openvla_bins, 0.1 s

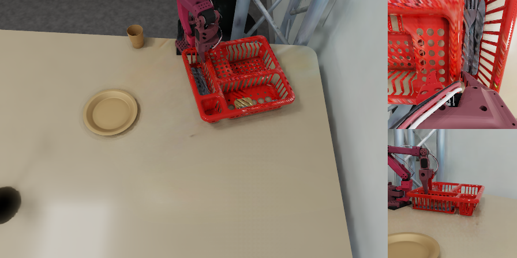R 49 -223 868, 2 50 86, -96 24 -12, 37. Camera 740, 0 -45 -89

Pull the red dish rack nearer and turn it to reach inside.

130 135 123 130 126 127 164
